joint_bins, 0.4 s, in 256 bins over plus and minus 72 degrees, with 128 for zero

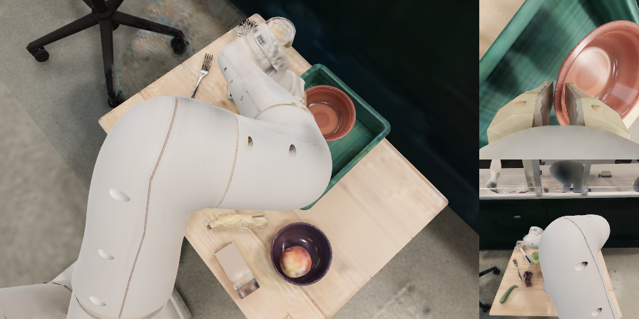R joints 26 49 26 81 -54 67 -149, 704 26 94, 31 -32 -89, 62 -65 45, 12. Camera 332 -173 934, 20 24 -95, 75 -66 -1

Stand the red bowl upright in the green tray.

128 137 126 126 122 122 131 0
